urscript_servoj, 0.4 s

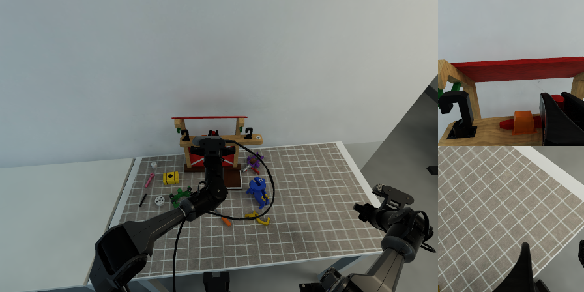R joints -51 55 -43 14 51 -17, 176 -466 198, 41 -32 -85, -62 -79 0, 46. L joints -51 101 -77 -73 -51 61, 443 30 340, 100 -7 0, -7 -100 0, 13. Camera -101 43 889, 67 -4 -75, -6 -100 0
servoj([-0.8914, 0.9588, -0.7418, 0.2418, 0.8946, -0.3047]) # right
rq_move(137) # right
servoj([-0.8819, 1.7587, -1.3476, -1.2673, -0.8973, 1.0632]) # left
rq_move(223) # left

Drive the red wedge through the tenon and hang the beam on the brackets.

servoj([-0.8848, 0.9450, -0.7406, 0.2459, 0.9015, -0.3207]) # right
rq_move(139) # right
servoj([-0.8371, 1.7909, -1.3919, -1.2352, -0.8297, 1.0481]) # left
rq_move(255) # left
